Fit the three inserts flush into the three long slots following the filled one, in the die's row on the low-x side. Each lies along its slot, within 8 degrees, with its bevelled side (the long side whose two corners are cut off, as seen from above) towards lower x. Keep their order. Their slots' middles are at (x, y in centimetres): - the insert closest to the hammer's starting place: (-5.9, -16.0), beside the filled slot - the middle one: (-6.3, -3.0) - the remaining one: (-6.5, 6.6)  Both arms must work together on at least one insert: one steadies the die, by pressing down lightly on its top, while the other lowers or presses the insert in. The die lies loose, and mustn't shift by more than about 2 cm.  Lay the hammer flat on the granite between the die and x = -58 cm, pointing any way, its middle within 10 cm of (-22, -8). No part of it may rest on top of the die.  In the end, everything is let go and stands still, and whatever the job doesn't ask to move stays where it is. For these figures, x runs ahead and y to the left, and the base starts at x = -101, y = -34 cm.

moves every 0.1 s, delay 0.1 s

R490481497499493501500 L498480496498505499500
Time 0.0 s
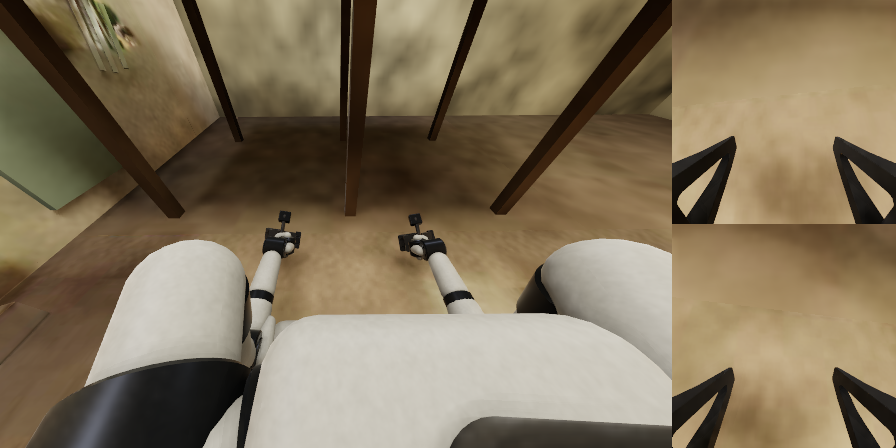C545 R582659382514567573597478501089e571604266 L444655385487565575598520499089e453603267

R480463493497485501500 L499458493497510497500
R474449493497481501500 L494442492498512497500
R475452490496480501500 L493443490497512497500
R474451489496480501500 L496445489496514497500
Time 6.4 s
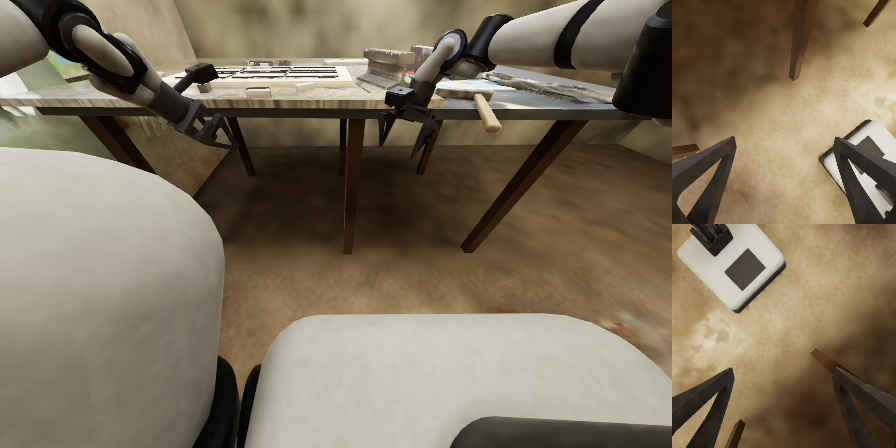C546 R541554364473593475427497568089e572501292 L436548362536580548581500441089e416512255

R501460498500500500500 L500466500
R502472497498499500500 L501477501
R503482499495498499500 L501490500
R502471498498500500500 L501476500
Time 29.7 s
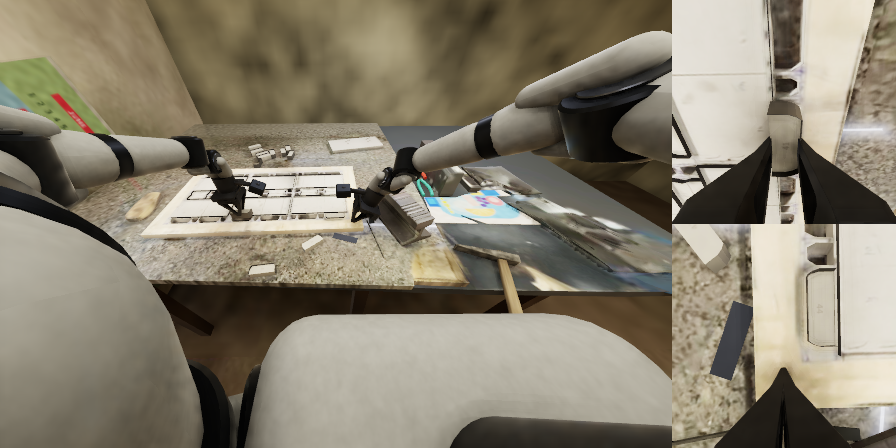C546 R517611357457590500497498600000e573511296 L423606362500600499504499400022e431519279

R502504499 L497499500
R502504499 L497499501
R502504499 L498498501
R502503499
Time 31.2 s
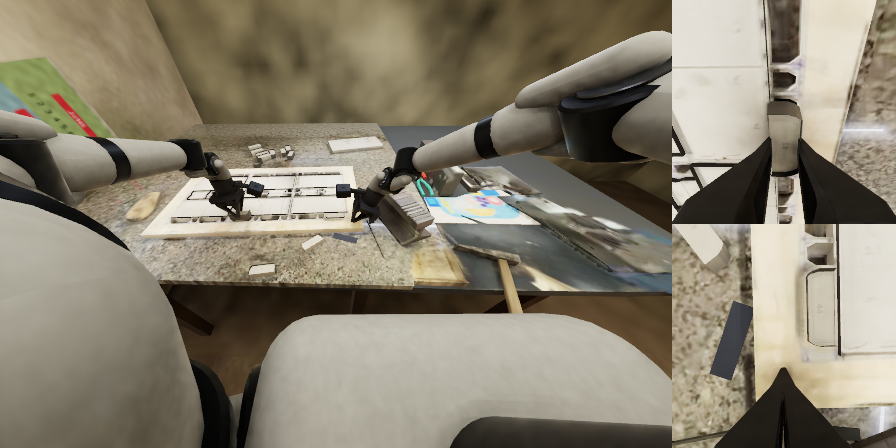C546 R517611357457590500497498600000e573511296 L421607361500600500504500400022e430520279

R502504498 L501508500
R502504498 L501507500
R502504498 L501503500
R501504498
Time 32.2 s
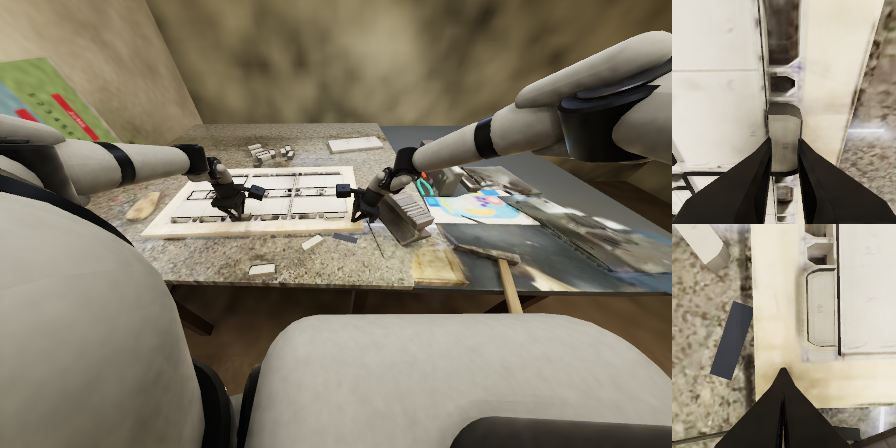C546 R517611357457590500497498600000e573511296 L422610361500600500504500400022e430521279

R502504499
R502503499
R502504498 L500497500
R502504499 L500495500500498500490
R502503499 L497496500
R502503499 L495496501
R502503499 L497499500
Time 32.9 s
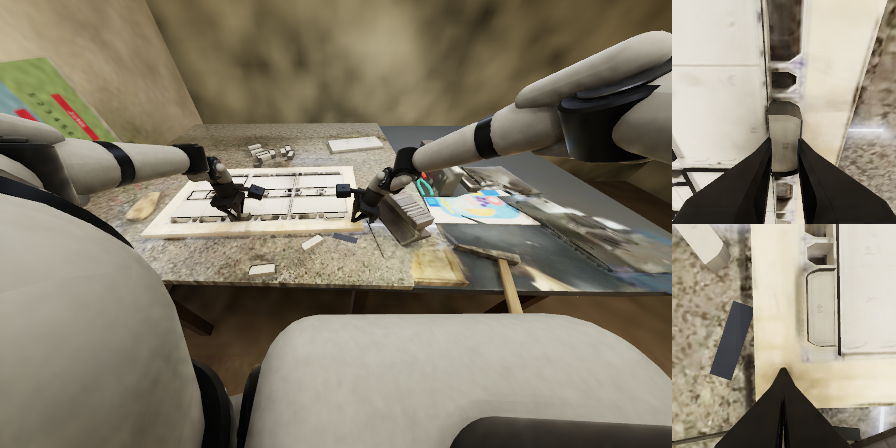C546 R517611357457590500497498600000e573511296 L421609361499600500505500400022e430520279

R502504499 L498501500
R502503499 L498503500
R502503499 L499505500
R502504498 L499504500
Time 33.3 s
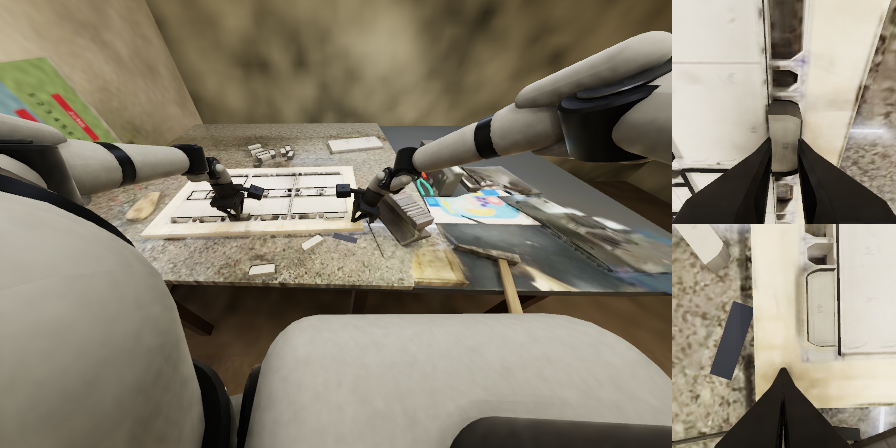C546 R517611357457590500497498600000e573511296 L420610361500600500506500400022e430521279

R502504498
R502503499 L499498501
R502504499 L499498501
R502504499 L499498501
R502503499 L499498500
R502503499
R502504498
R502504498
R502504498 L500499500500501500514
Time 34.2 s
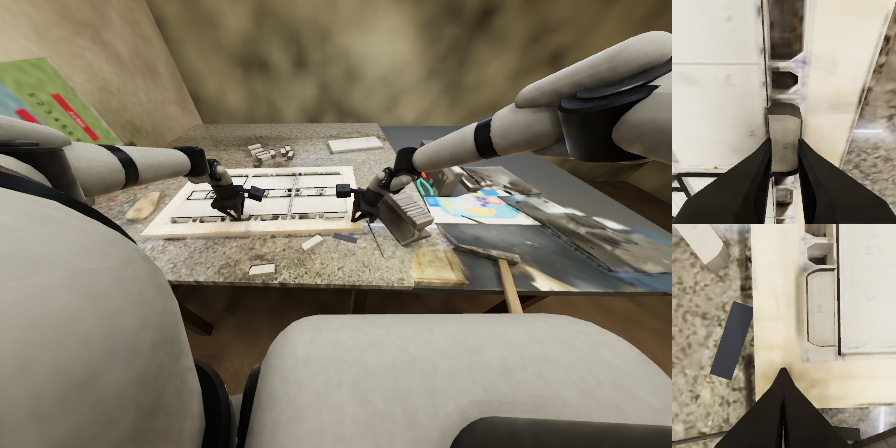C546 R517611357457590500497498600000e573511296 L420611361500600500506500400022e430522280

R502504499 L500499500500501500514
R502503499 L500499500500500500511
R502503499
R502503499
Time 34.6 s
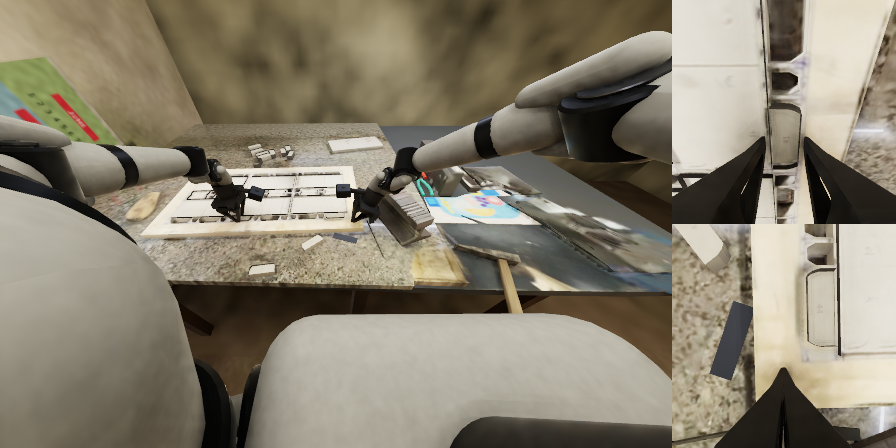C546 R517611357457590500497498600000e573511296 L421611361500600500505500400035e430522280

R502504498
R502504498
R502503499 L501496500
R502503499 L503494500
R502504499 L503493499
R502504498 L504492500
R502504498 L503494498
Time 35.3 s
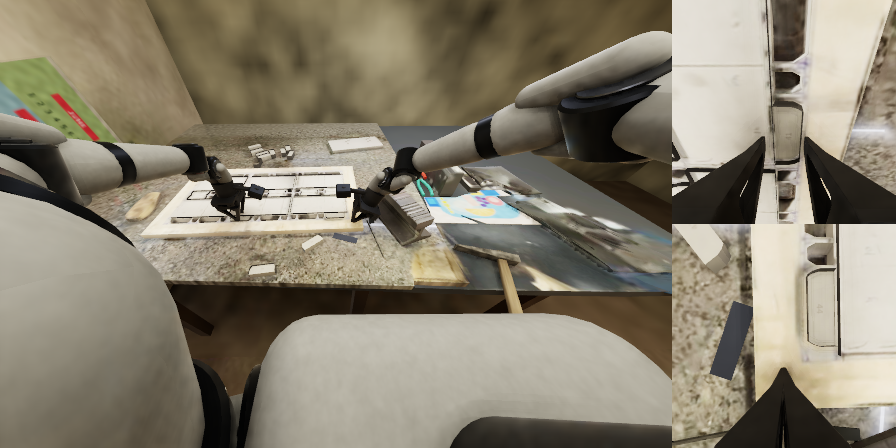C546 R517611357457590500497498600000e573511296 L421609362499600501505501400035e430521279

R502504499 L503496497499499500472
R502503499 L503496496499499500472
R502504499 L503500497499500500485
R502504498 L502505498
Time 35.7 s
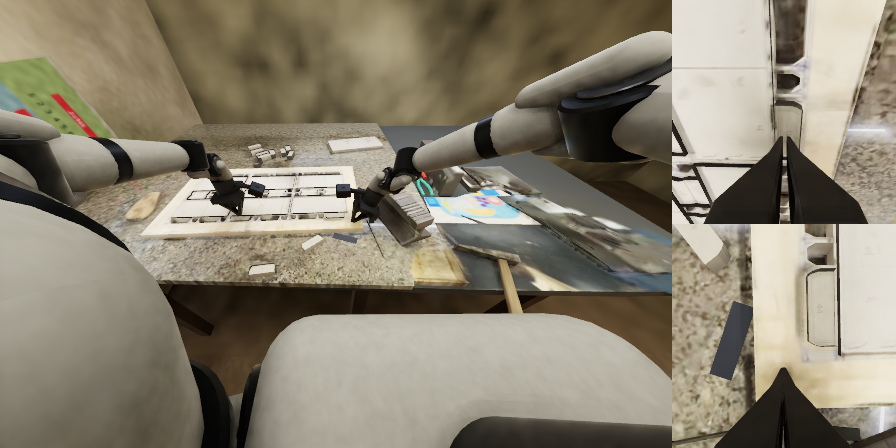C546 R517611357457590500497498600000e573511296 L422607362499600502505502400003e430520279

R502504499 L502508498499500500505
R502503499 L503509498
R502504499 L502509497
R502504499 L502508496
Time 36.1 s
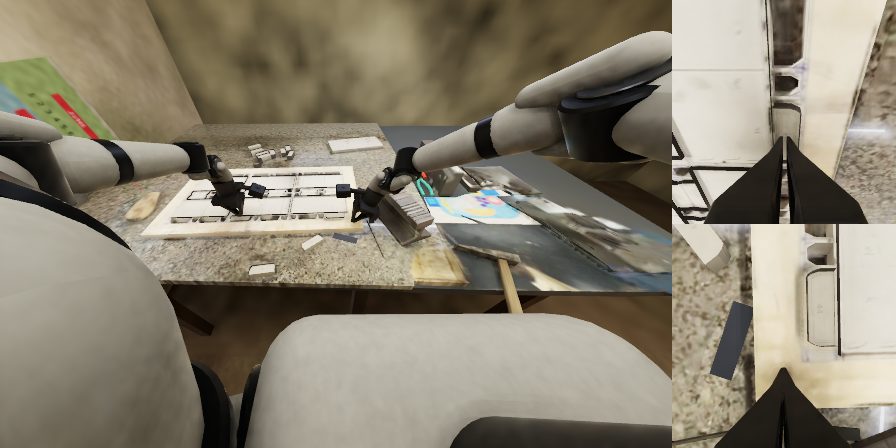C546 R517611357457590500497498600000e573511296 L422608362499600501505501400003e430520279

R502504498 L501508494
R502504499 L500508494
R502503499 L499508493
R502503499 L499506494
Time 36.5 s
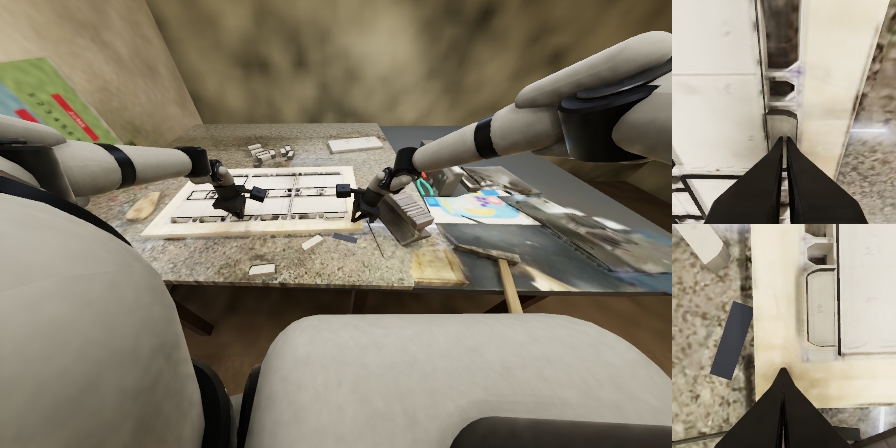C546 R517611357457590500497498600000e573511296 L422611361499600501505501400003e430521279

R502504498 L500504496
R502504498 L501503497
R502504499 L501503497
R502504499 L501503497
R502504499 L500500500
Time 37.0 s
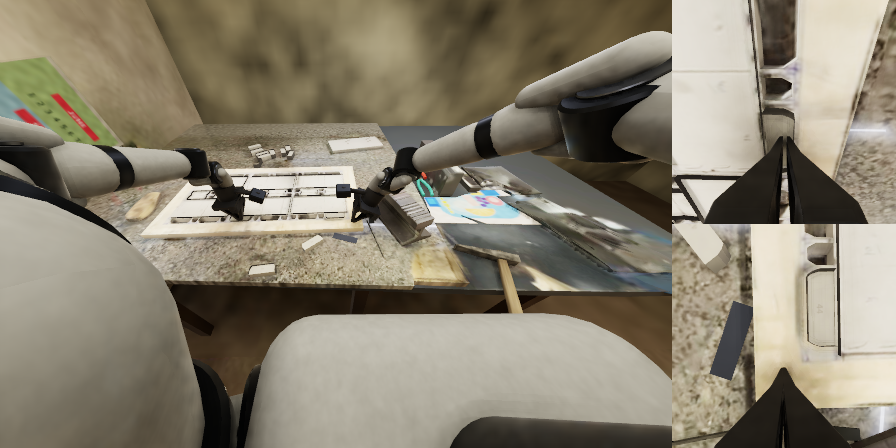C546 R517611357457590500497498600000e573511296 L421611360499600502505502400003e429520278

R502503499 L500500500500500500500
R502503499
R502504498
R502485499 L501490500500501500500
R502468499 L502480500500502500500
R502450499 L510472497500510500540
R502442500 L518467496501517499540
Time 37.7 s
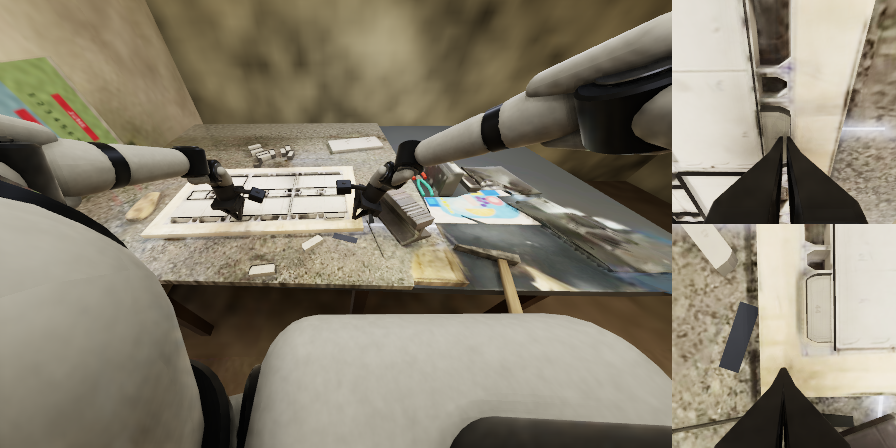C546 R518604357458591500497498600000e574507294 L422608359499600501502501400011e429519277

R507450497500498500540 L522478493500518500536
R513459494499496499540e514481481 L519490492500516501516
R514472493499497499540e514488486 L515496494500513501506
R521484490499495499535 L518497494500515500500
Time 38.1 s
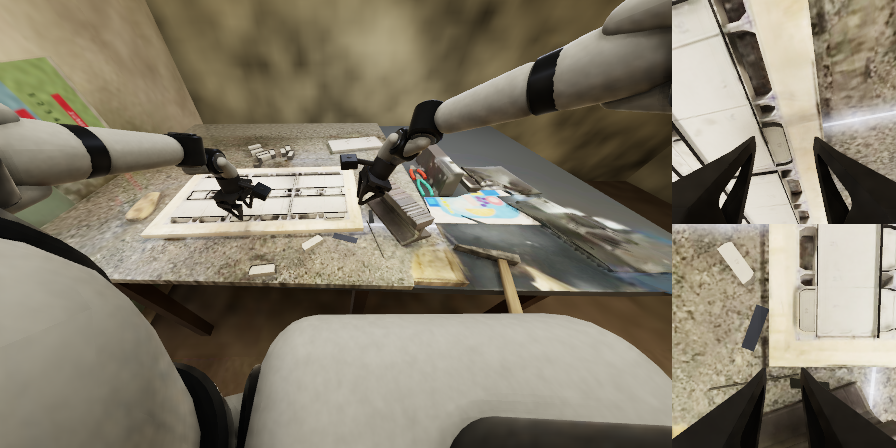C546 R521587356459591500495498600037e577498286 L431602356500600501480501402053e428514273

R529491486499492498522 L522496493500518500500
R536494484499492497509 L526494493501520500500
R535493485499492497500 L526495493501520500500
R533492485499492498500 L525495493501520500500
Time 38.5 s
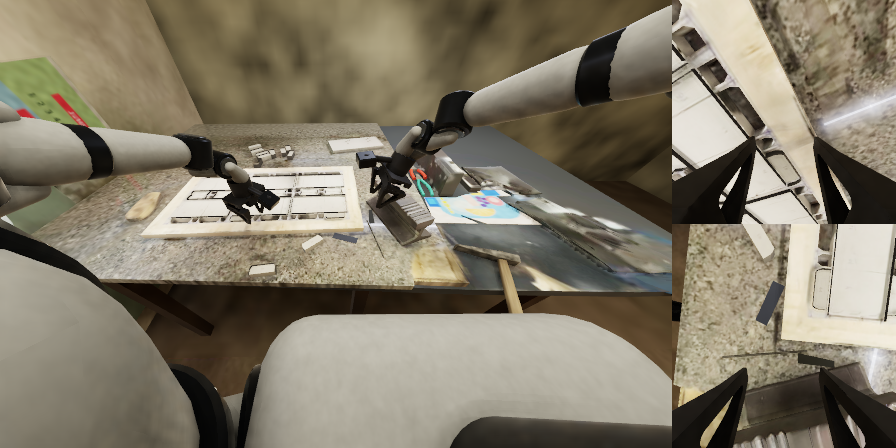C546 R533583352462592496485498599064e583495281 L440603353500600500456500410053e428513272

R533493485500491498500 L525496493501520500500
R534494485500492497500 L527496492501521500500
R534493485499492497500 L527496492501521501500
R532493484499491497500e519500483 L529496493501521500500
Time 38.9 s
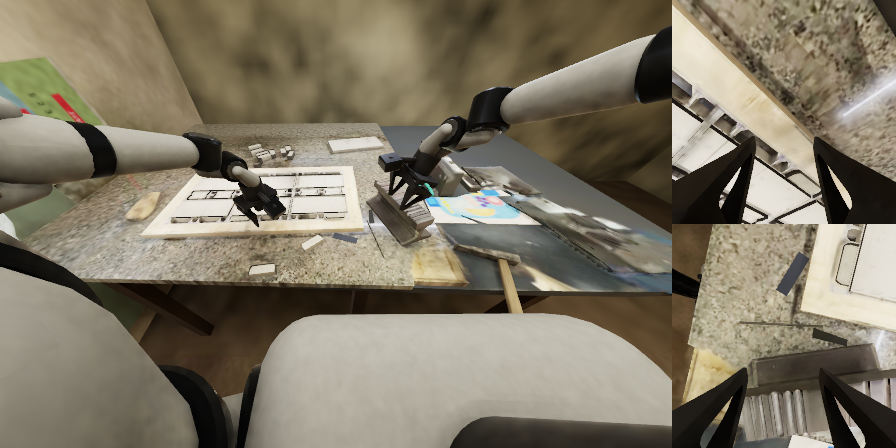C546 R546581347465593492473498596064e588493275 L449602349500600500433500425053e429512272

R534493485500492497500e519501483 L529495494501521500500e501501503
R533493485500492499500 L527496494501521500500e500502504
R534494484500492498500 L526496494501520500500
R535494485500492497500 L522498493500520500500
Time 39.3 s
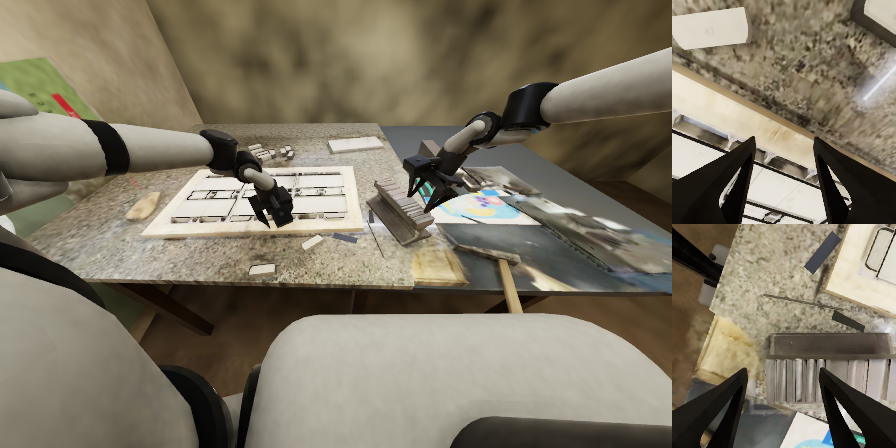C546 R557579342469594489462498593064e594493269 L459602346500600501417501445053e429512273

R535493487500492497500 L526497494500521500500
R536493487500492497500 L524496496501521500500
R537494486500492497500 L524496496501521499500
R536494486501493497500 L521496497501521500500
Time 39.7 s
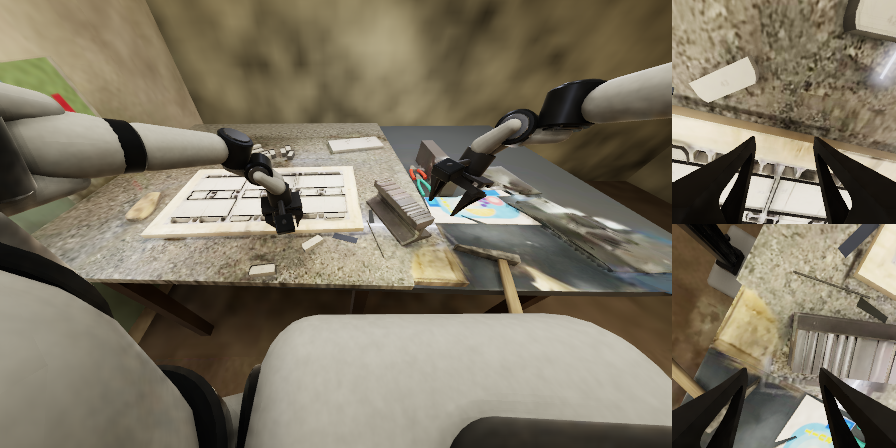C546 R572578336474595486450499586064e598494264 L468602342500600500404500473053e431513276

R536494486501493497500 L520497496500521500500
R536494485501492497500 L520497496500521499500
R537494486501492497500 L518497497501520500500
R537495485500493497500e512506488 L516497497501520500500
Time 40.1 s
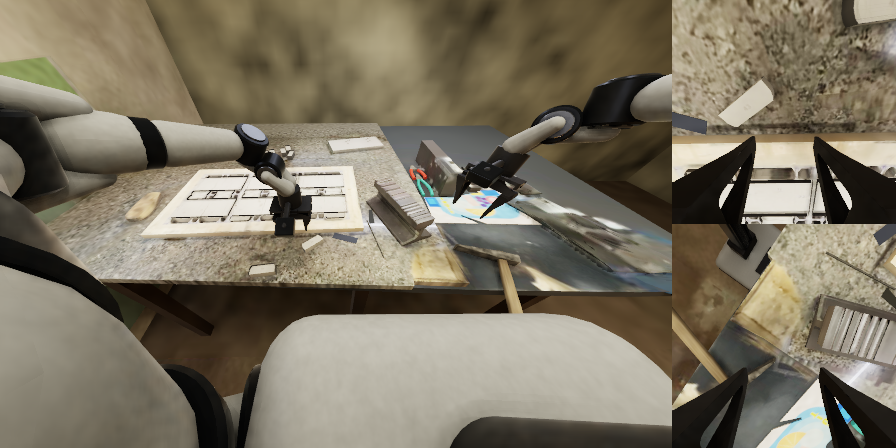C546 R583576332478596486441498581064e601494259 L474602341500600500400500497053e433514279

R536495486500493497500e512506489 L517497496500521500500
R535495486501492498500 L515497497500521500500
R536495486501492497500 L514499497500521500500
R536494487501493497500 L512500498500520499500
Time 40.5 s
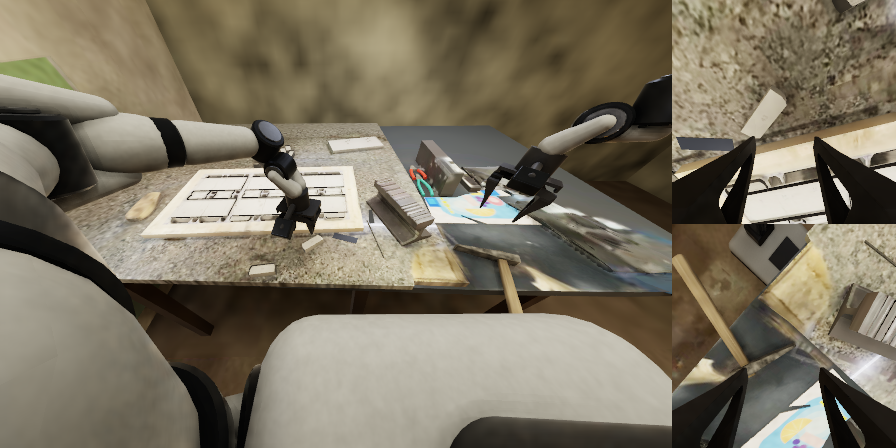C546 R599574326483597485430498572064e605496255 L479602339499600501404499529053e435517283

R535494487501493497500 L511501498500520499500
R533495487501493497500 L509501498500519500500
R528496489501494498500 L508501498500516500500
R522496492501495498500 L506501498500513500500
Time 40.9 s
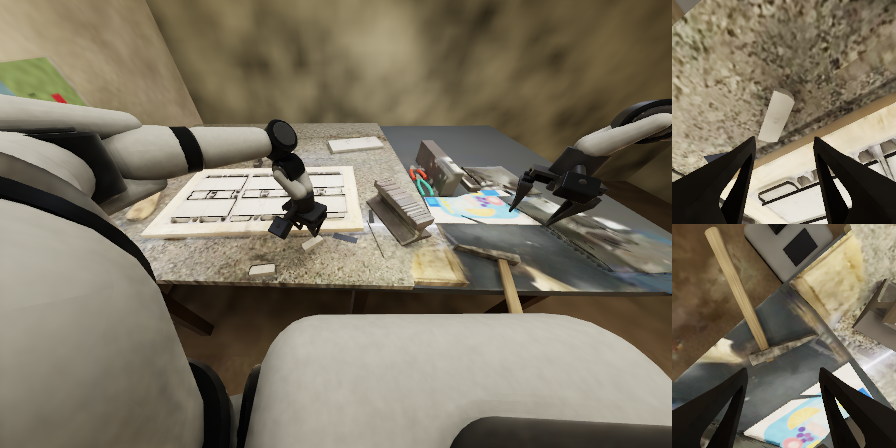C546 R612572321487598486423499564064e607498254 L483603338500600501415500553053e435522286

R512497496 L503500499500507500500
R509497498501498500500 L503499500500507500500
R510496498 L503497501501509500500
R512497497501499499500 L504498500501509500500e502500502
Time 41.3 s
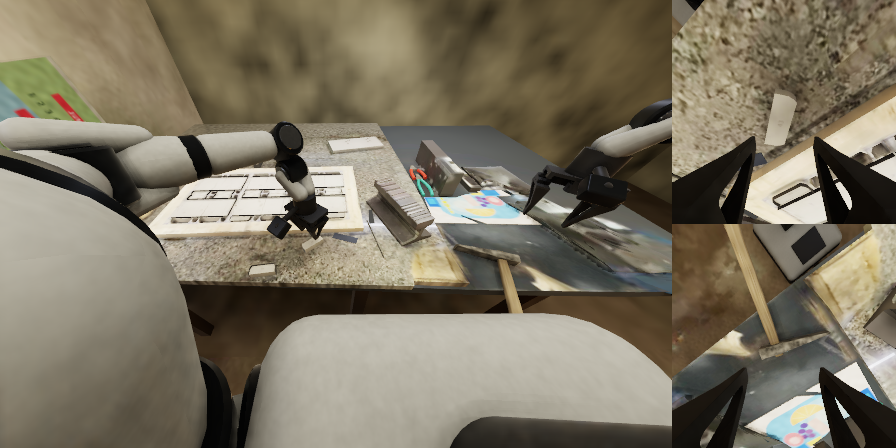C546 R616571320489598485420500560064e608498254 L483604338500600500421500561053e435526287

R510498496501498499500 L503500499500507500500e503496502
R507497498 L502497503501506500500
R507497499 L504494505502505500500
R507497498501499499500e506503497 L502497501500508500500
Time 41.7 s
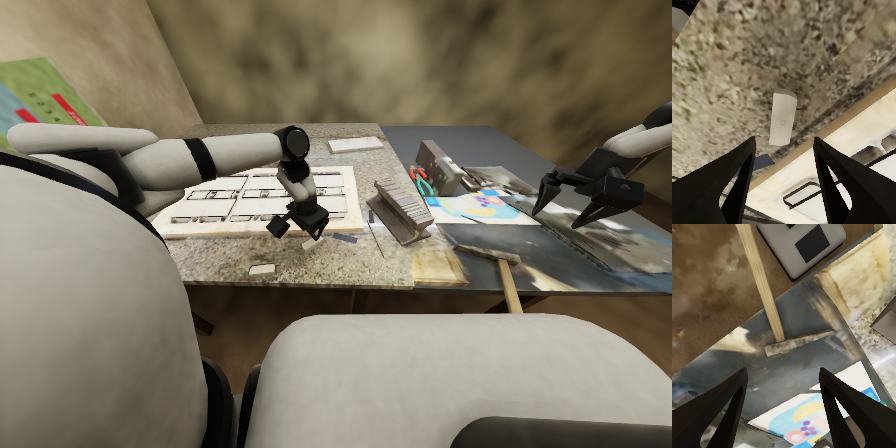C546 R620571318490598486419500558064e609499254 L484604338500600501428500569053e435528288

R507497498501498499500e506504496 L502499499500511500500e501504501
R507499495 L502500500500508500500e503495500
R506502495 L502496501501504501500
R503499498 L503492507503501500500
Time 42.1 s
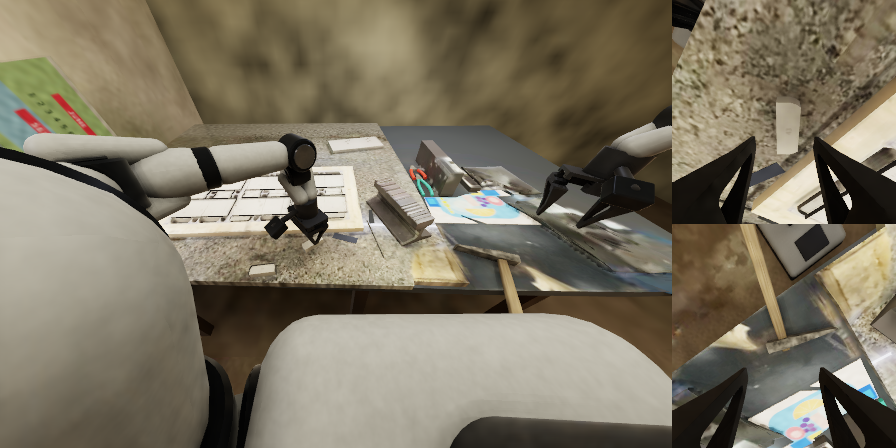C546 R622570318490599487418499557064e610500253 L484605336500600498436501577053e435530288

R503499499 L503495505
R503498499 L502496504
R502498499 L502496504
R502498499 L502497503
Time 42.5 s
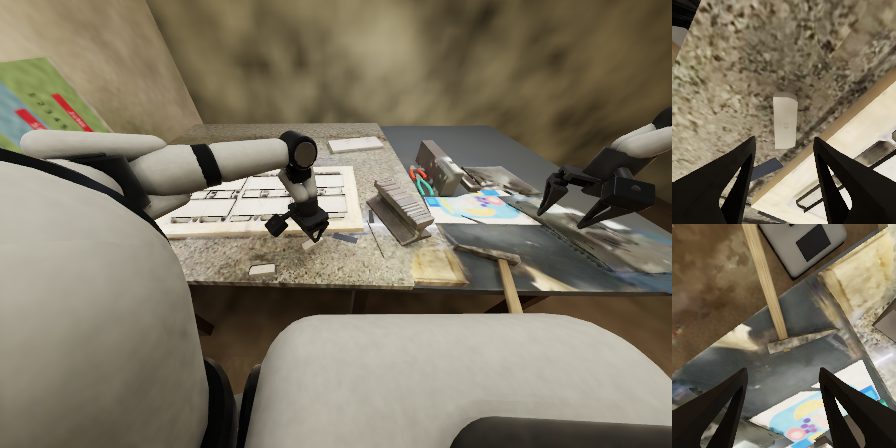C546 R622570318490599487418499557064e610500253 L485604336500600499436500577053e435529288

R501499500 L502497503
L501498501
L500498501
hold
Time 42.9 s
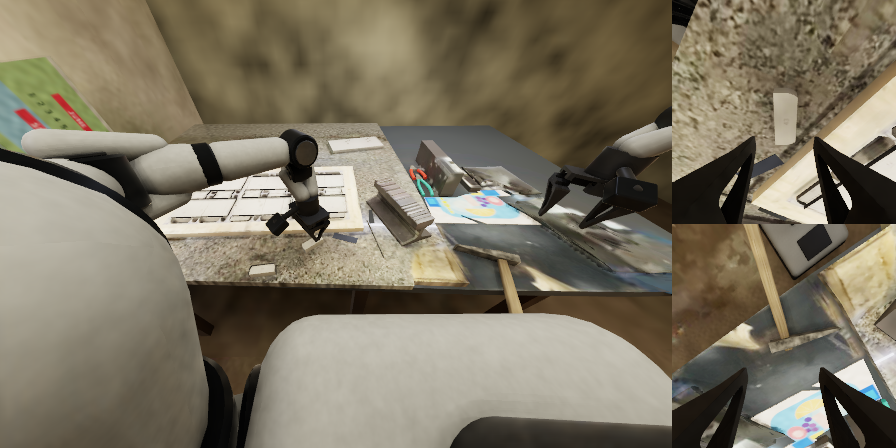C546 R623570318491599487418500557064e610500253 L485604337500600500437500577053e435529288

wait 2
L497506499
L496512499
L496512497
L496511496e503489498
L497510497e505485499
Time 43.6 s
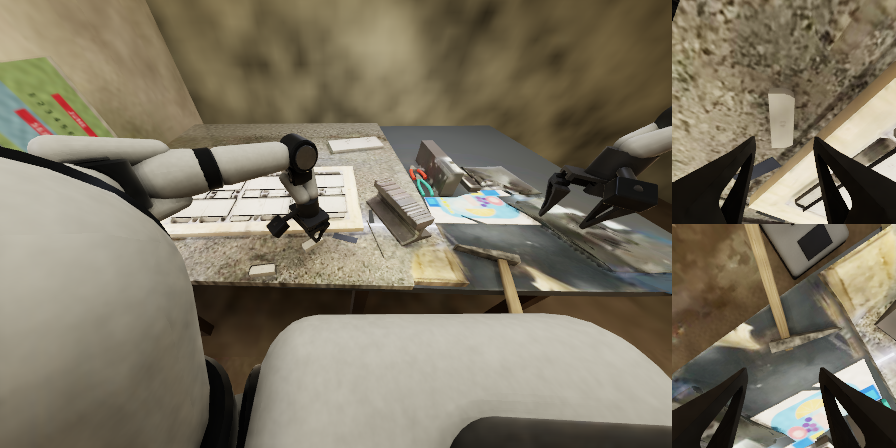C546 R623570318491599487418500557064e610500253 L485607337501600502437499578053e435530288

L496506501
L502503503
L501506499
L499508499e504494501
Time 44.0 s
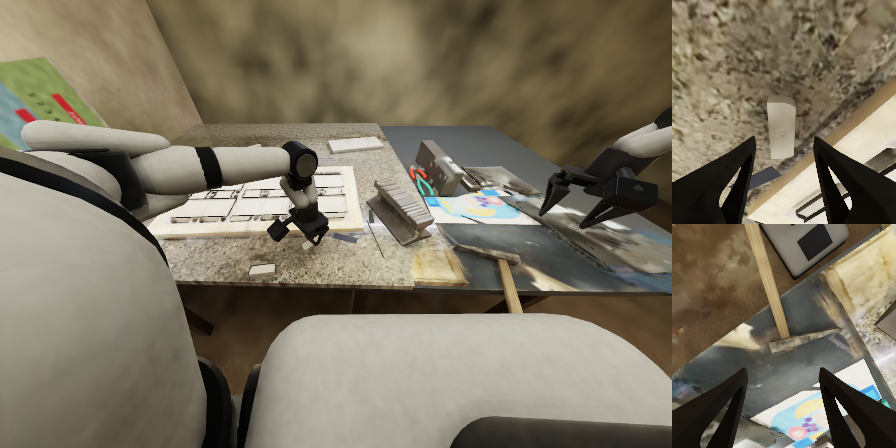C546 R623570318491599487418500557064e610500253 L485609337500600502437499578053e436527288

L499509498e505493501
L499504498
L502499500500499499460
L500500499499499499460
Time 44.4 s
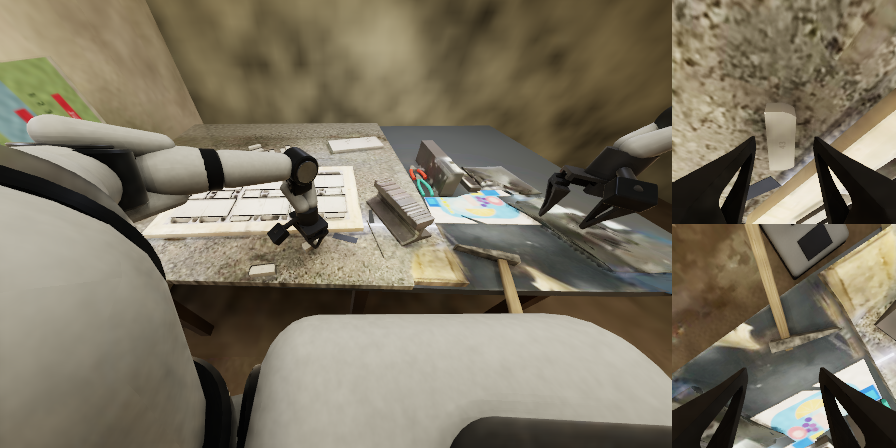C546 R623570318491599487418500557064e610500253 L484612337500600502437498578046e437526288

L499501499499500500475
L499501499499500500492
L499501499499500500492
L499500499499500500492
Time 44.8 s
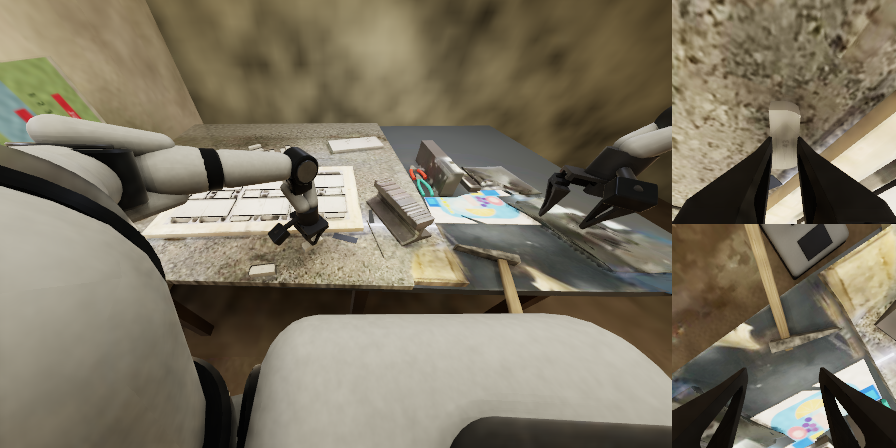C546 R623570318491599487418500557064e610500253 L484612337500600502437499578022e437526288

hold
hold
hold
hold
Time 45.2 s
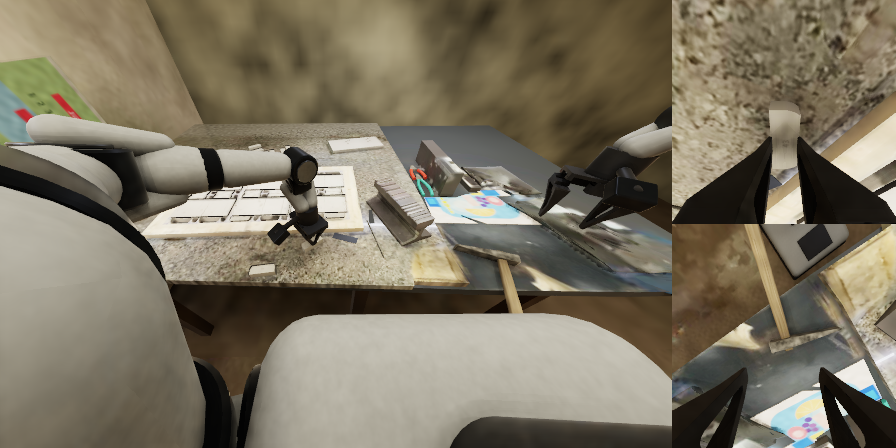C546 R623570318491599487418500557064e610500253 L484612337500600501437499577022e437526288

L500490500500499500490
L500481500
L498473504500491500490
L497469508501484501490
L493479512501481502490e511472498
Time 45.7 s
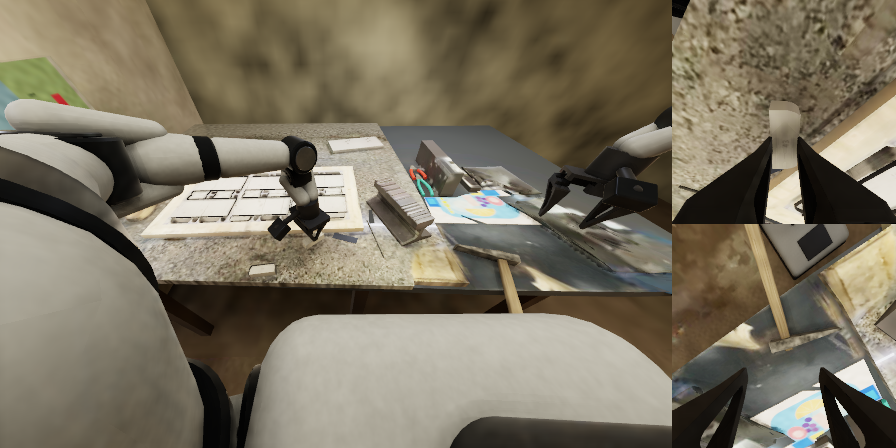C546 R623570318491599487418500557064e610500253 L485605337501600500431501572022e438522288

L494489513501481501490e513476499
L498496514501480500490
L499497513501480500490
L498497513501481501490
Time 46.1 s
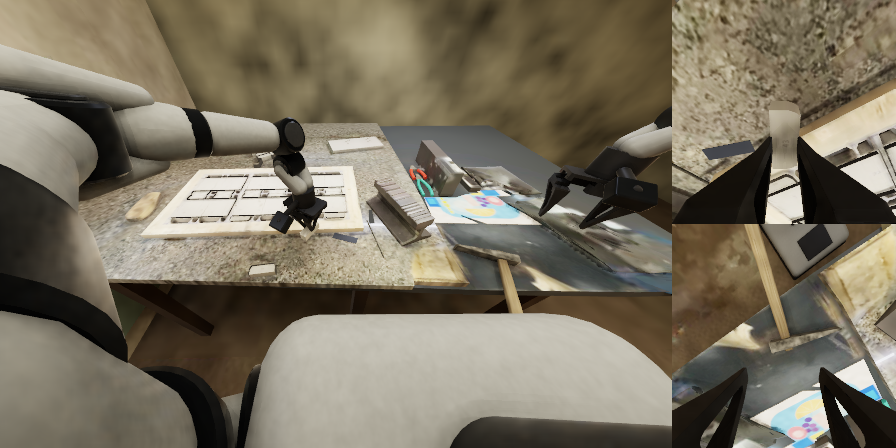C546 R623570318491599487418500557064e610500253 L483602342501600500413501549022e442514287

L498497513501481501490
L499498513501480501490
L498498512500480501490
L497498513500480500490
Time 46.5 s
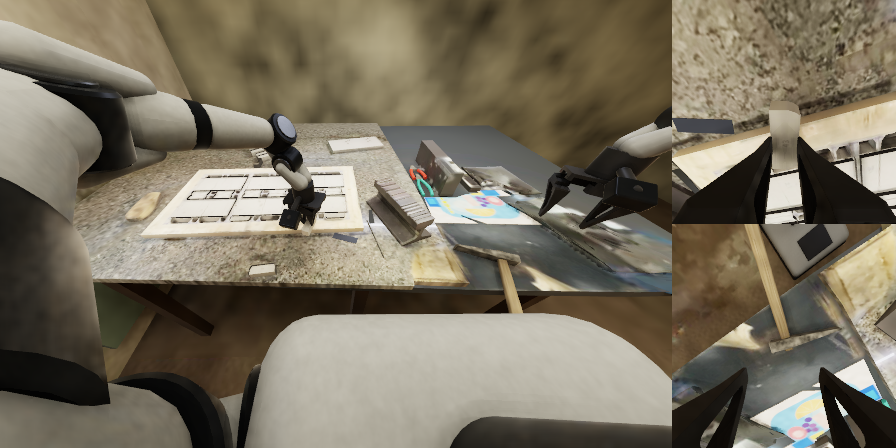C546 R623570318491599487418500557064e610500253 L482602347500600500403500522022e445512288

L497498513501481500490
L496499511500480501490
L497499510500480501490
L498498511500480501490
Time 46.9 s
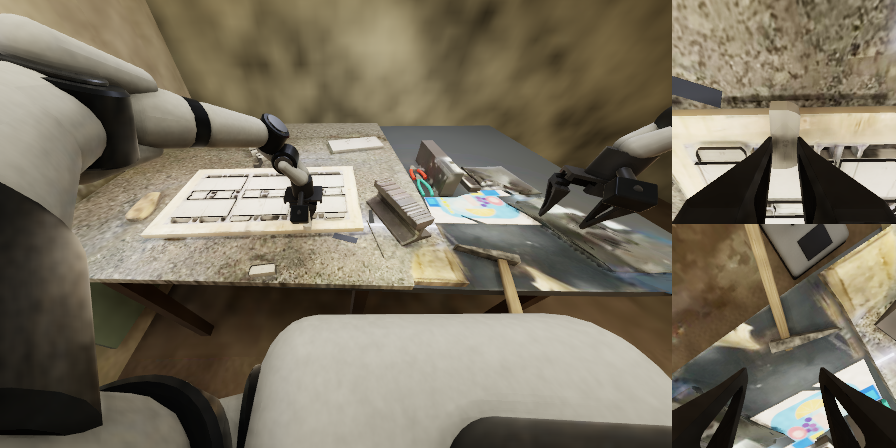C546 R623570318491599487418500557064e610500253 L481601352500600501400500494022e447511288

L497498510500480501490
L497499509500480501490
L496499508500480500490
L496499507499480500490
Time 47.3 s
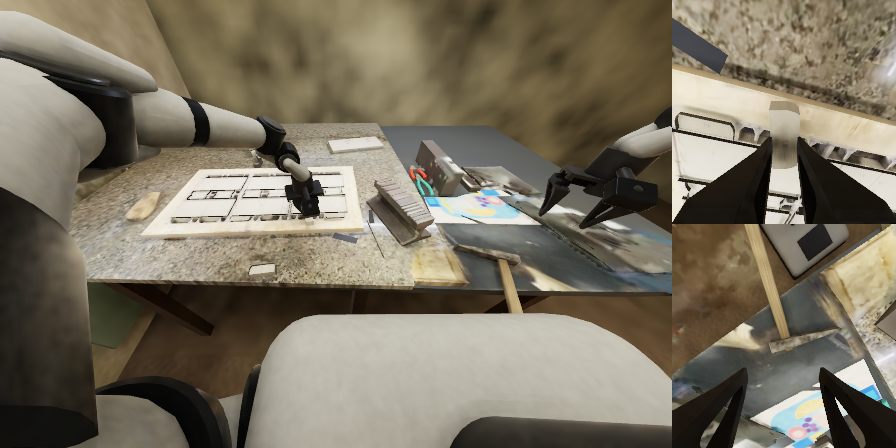C546 R623570318491599487418500557064e610500253 L480601356500600501406500466022e447510288

L496499506499480501490
L496500505499480501490
L497499504499480500490
L497499503499480500490
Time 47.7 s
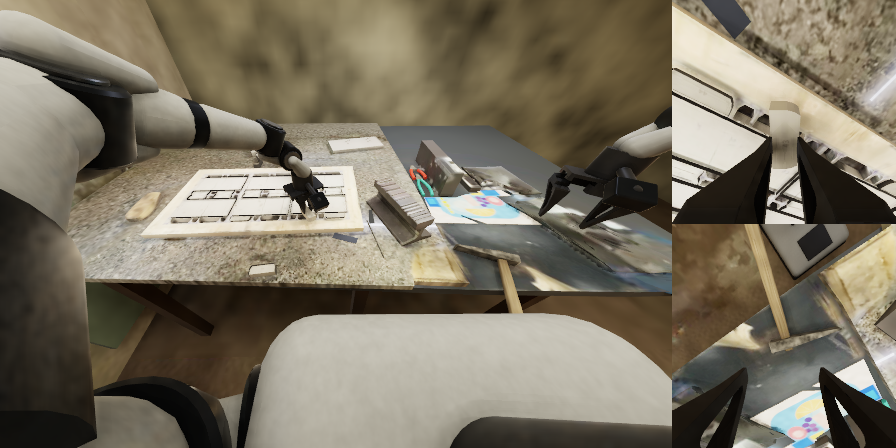C546 R623570318491599487418500557064e610500253 L479601360500600501420500440022e447510288

L496499503499480500490
L497499502499481500490
L497499501498480500490
L498501501498480500490e497502500
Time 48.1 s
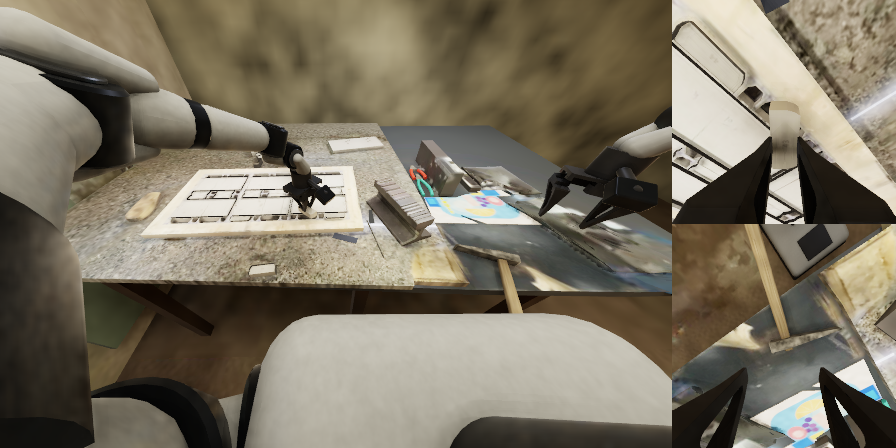C546 R623570318491599487418500557064e610500253 L478601362500600502440501420022e447510288

L499503501499480500490e497503501
L502505499499480499490
L500506499498480499490
L501505500499481499490
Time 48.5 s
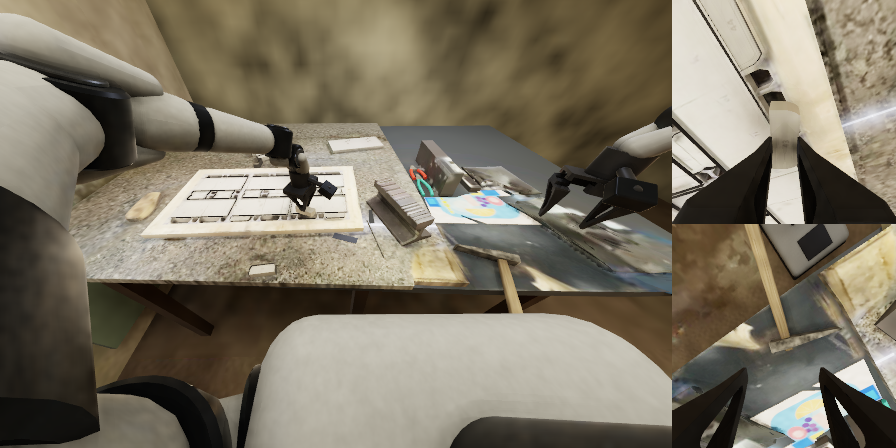C546 R623570318491599487418500557064e610500253 L477602363498600501463500407022e447511288

L504505500499481499490
L505503500499481499490
L506503500500481499490
L504502499500485499490
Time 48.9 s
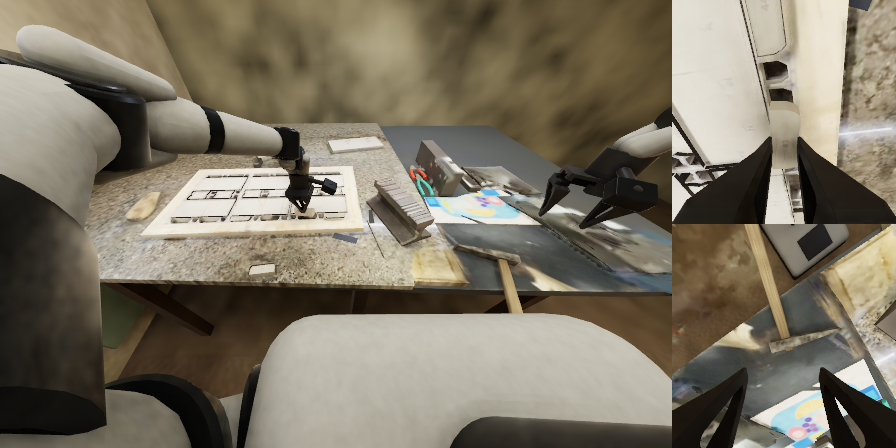C546 R623570318491599487418500557064e610500253 L476604364498600500494500400022e448512290

L503502498499490499490
L504500498499496499490
L505500498
L503499499
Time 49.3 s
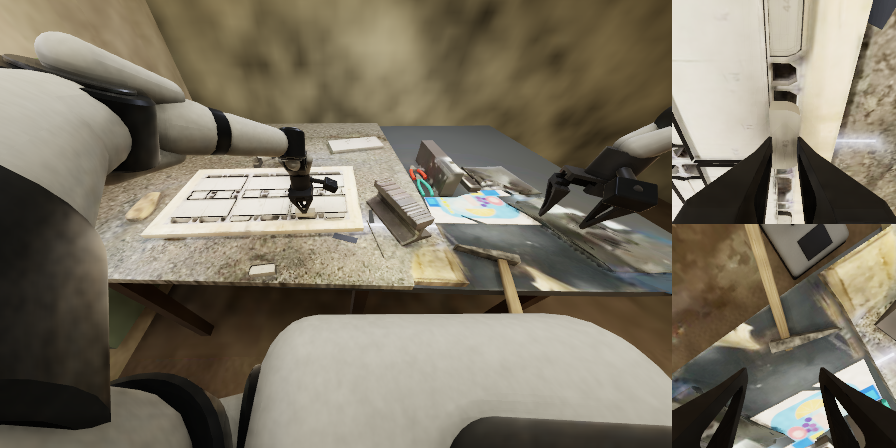C546 R623570318491599487418500557064e610500253 L477605364498600500505500400022e449513291

L503499499
L503499499
L502500499
hold
hold
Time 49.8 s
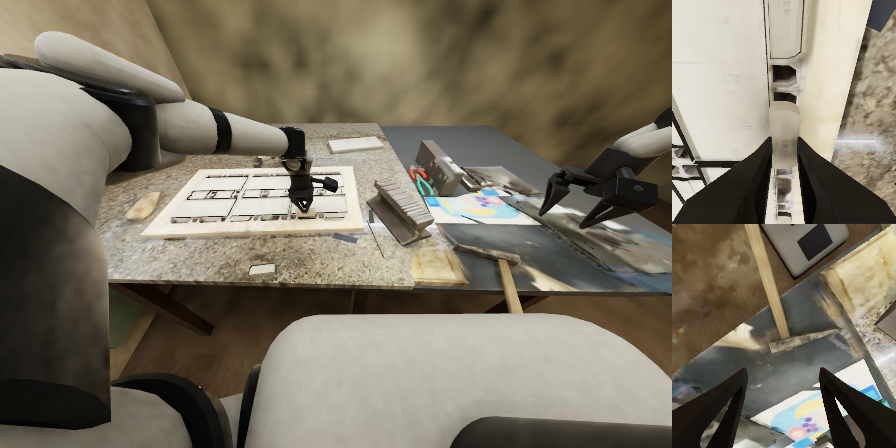C546 R623570318491599487418500557064e610500253 L477605364499600499506500400022e449513291

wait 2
L501500499
L502500500
L502503500
L501506500
L500508500
L499506500
L498505501
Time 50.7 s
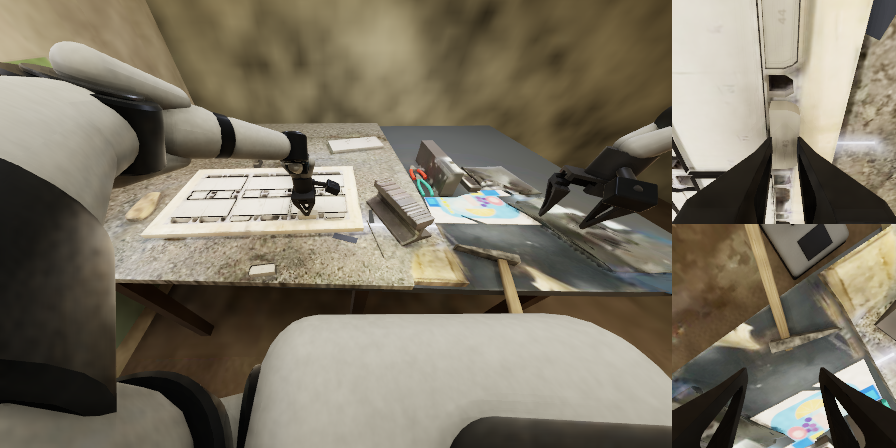C546 R623570318491599487418500557064e610500253 L479607363500600499505499400022e450514292

L497505502
L496505502
L497503501
L498500501
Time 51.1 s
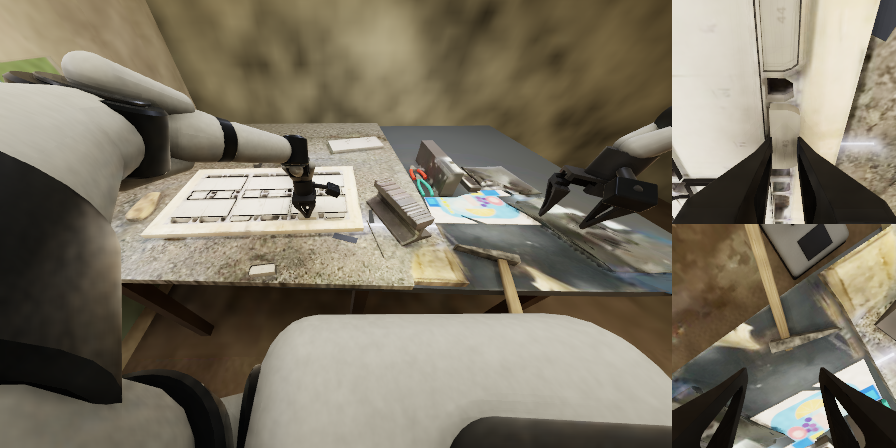C546 R623570318491599487418500557064e610500253 L479609363500600499506499400022e450515292

L498500501
L497500501
L498499501
L498499501
L498499501
hold
L499499501501500500515
L499499501500500500515
L499500500500500500511
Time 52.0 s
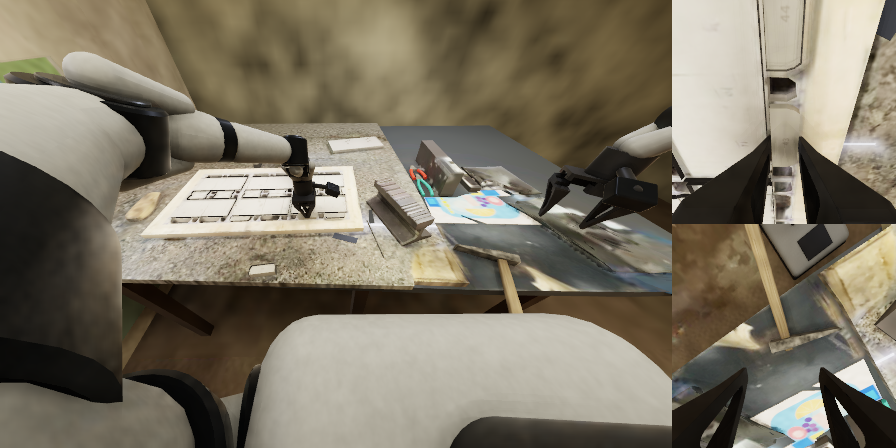C546 R623570318491599487418500557064e610500253 L479609364500600500506500400030e450515292

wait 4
L501496500
L500494500
L500492501
L500493500
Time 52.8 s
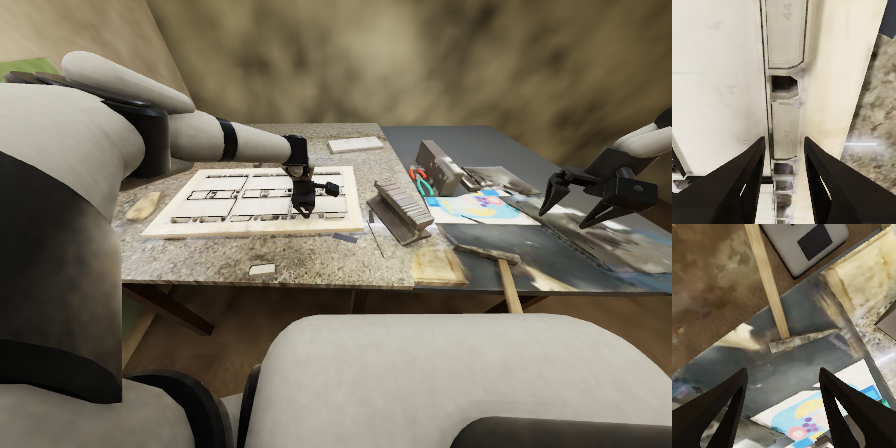C546 R623570318491599487418500557064e610500253 L478609364500600500506500400035e450515292

L499494500500500500472
L499495500499499500472
L500499500499500499485
L501503500
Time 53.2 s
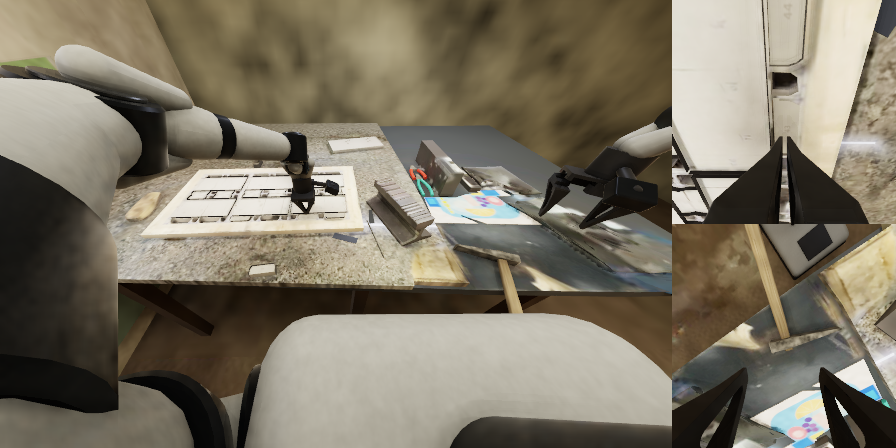C546 R623570318491599487418500557064e610500253 L478607364499600499506499400003e450515292

L501505501
L501507501
L501506502
L502506500
